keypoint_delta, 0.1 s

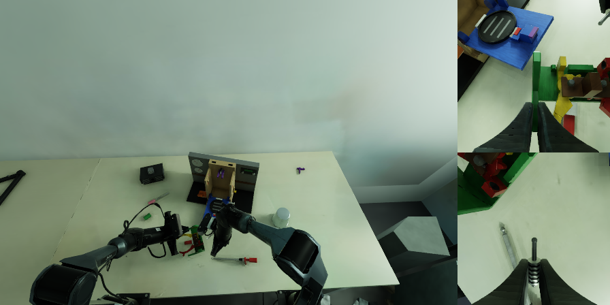R -23 856 263, -10 99 -10, 42 13 90, 10. L -174 846 309, 61 69 39, 30 26 -92, 6. Camera 936, 1 75 66, 100 -1 0

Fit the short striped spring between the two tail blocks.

R489497504489496500488497477 L503501501499499500504502490
